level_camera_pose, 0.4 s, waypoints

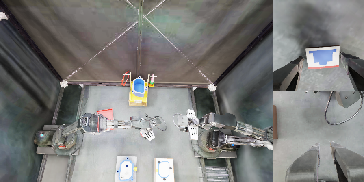R 249 883 202, -49 87 1, 1 -1 100, 12. L 64 1122 222, -2 100 0, 54 1 -84, 49. Camera 1135, 1 90 44, 100 -1 0
R562721300451587501501499600012 L516781305498600500554501416049

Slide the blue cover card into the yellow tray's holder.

R562721300451587501501499600011 L516780306498600499555501416028
